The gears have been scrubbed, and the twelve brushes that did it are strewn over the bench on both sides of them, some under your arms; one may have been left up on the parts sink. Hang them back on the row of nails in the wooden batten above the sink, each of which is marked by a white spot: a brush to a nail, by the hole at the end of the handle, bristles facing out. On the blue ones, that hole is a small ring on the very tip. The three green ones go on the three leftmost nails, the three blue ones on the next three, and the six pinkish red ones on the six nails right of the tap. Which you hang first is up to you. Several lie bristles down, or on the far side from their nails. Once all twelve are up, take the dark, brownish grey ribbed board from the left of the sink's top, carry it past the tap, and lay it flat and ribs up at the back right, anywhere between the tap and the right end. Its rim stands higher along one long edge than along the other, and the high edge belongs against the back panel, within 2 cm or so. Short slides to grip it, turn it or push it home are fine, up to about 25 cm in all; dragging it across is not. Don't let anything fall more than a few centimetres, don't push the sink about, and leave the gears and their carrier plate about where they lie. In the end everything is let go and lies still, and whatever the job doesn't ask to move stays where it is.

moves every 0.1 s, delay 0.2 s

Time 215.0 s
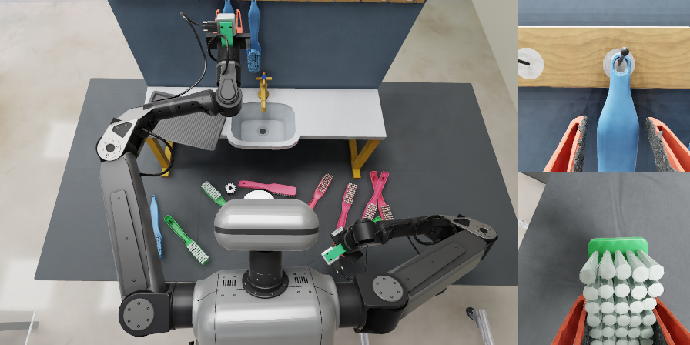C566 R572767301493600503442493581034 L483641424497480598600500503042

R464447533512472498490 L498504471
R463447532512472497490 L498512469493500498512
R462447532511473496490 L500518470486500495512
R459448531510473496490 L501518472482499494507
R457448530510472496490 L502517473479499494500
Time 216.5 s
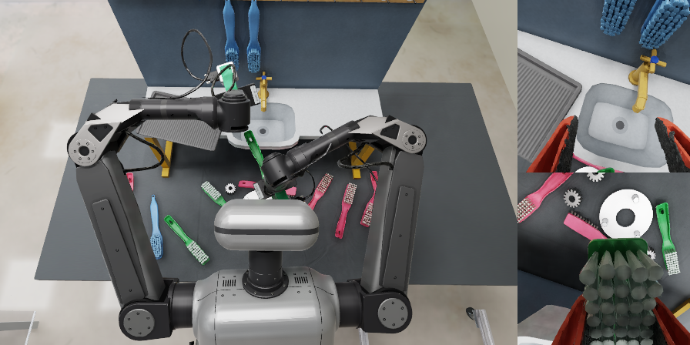C566 R513715334501598522410510457034 L489673380497572570595480525054

R501498500 L511528460475494493500
R503498502 L510526464478494493500
R503498502 L507523472481495495500
R503498502 L505519477484497496500
R502499501 L503511487491498498500
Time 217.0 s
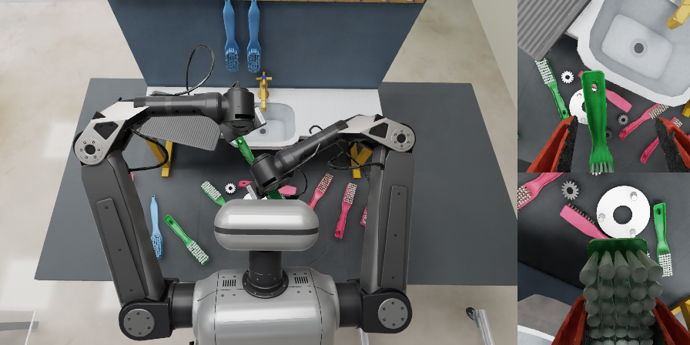C566 R510715334502597523413513452034 L494687361502594534589483543054

L501504495497499499500
L500501498
L500501498
L499501498
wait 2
L499510498499499500500
L499520497499498500500
L499529499
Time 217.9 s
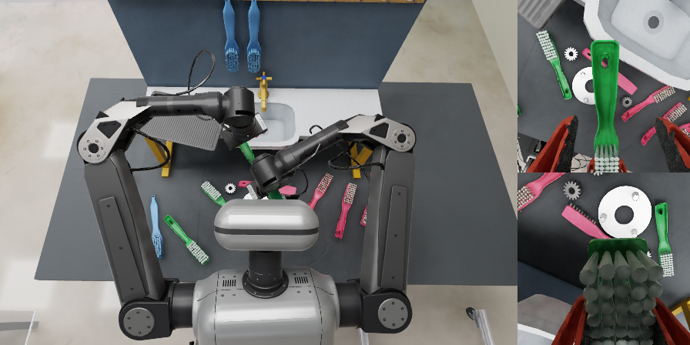C566 R510715334503597523413514453034 L495691357504597524587485547054

L499532501499498500500
L499530502
L499527503
L499520504
L499515504
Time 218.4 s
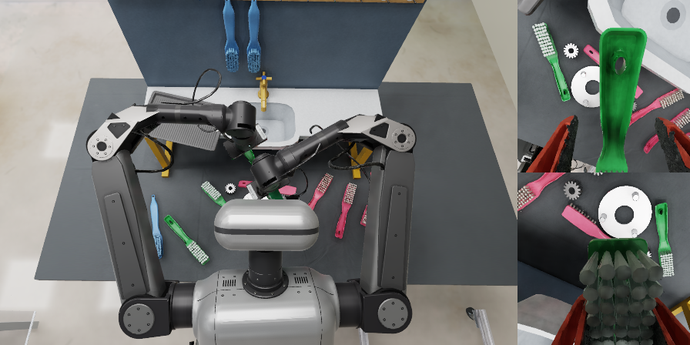C566 R510715334503597523413514453034 L495704357504597523585485550054

L499510503
L499507502
L499503501501500500460
L499501501501500500460
L498500501500500501460
